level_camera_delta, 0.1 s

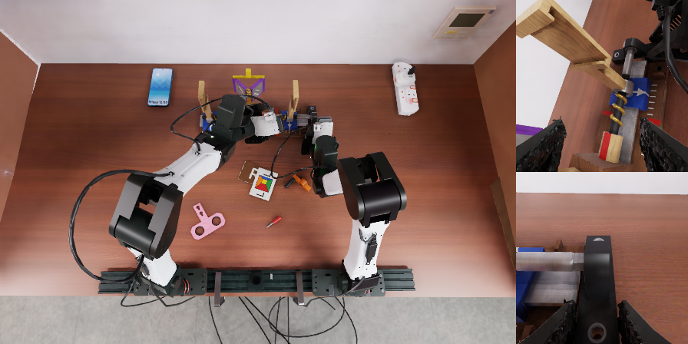R 188 865 437, -1 38 92, 100 -1 2, 26. L 34 749 416, 66 49 57, 24 58 -78, 51. Camera 903, 0 95 31, 100 0 0

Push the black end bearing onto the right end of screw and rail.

R499499500500501500474 L500500500500500500501
